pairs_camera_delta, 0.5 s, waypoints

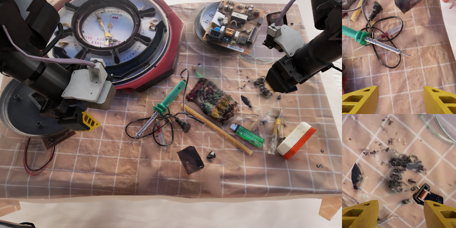R 263 -88 578, -15 22 96, 81 -52 25, 44. L -142 -5 472, 53 47 71, -23 88 -42, 44. Camera 556, -2 -43 -90

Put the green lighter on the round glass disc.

R: position x=-62 y=+126 z=-44 rotation rx=-1.6 ry=-7.0 rz=-18.1 grip=-12 | L: position x=+0 y=+0 z=+0 rotation rx=+0.1 ry=+0.0 rz=+0.0 grip=-1
